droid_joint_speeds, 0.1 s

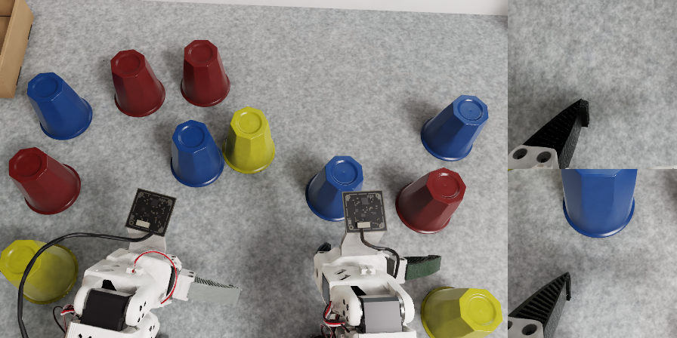R joints -7 -103 90 72 -88, 125 -118 35, 53 3 -85, 4 -100 -2, 111. L joints 5 -104 90 75 -90, 114 85 34, 47 -9 -88, -23 -97 -2, 111. Camera -7 -4 559, 41 -1 -91, 1 -100 2

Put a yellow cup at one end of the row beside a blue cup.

[0.00, 0.00, 0.00, 0.00, 0.00, 0.00, -0.24, 1.00, -0.78, -0.18, 0.21, 0.34]
